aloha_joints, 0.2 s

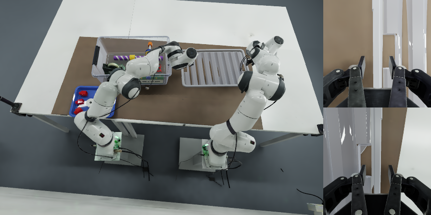R joints -17 33 -10 -90 15 133 -38, 689 -692 58, 20 3 -98, 10 -99 -1, 45. L joints -37 47 -20 -68 41 124 -71, 620 -132 63, 41 4 -91, 9 -100 0, 44. Camera -240 -4 1171, 39 2 -92, 7 -100 1
[-0.638, 0.822, -0.356, -1.191, 0.718, 2.170, -1.239, 0.50, -0.292, 0.578, -0.180, -1.565, 0.266, 2.322, -0.669, 0.51]

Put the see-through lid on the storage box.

[-0.639, 0.866, -0.346, -1.162, 0.722, 2.189, -1.239, 0.51, -0.292, 0.605, -0.174, -1.566, 0.271, 2.350, -0.670, 0.51]
